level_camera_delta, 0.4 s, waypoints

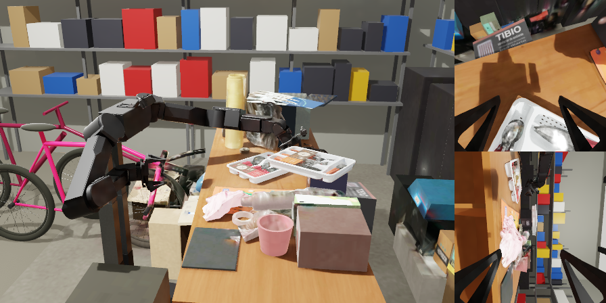R -258 662 1578, 97 1 26, 1 -100 0, 99. L 337 716 1890, 53 81 -23, -41 0 -91, 99. Base. Camera 794, 0 34 94, 100 0 0

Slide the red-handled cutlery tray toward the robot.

R500500500501500499500 L513518492499501500500 B500500501
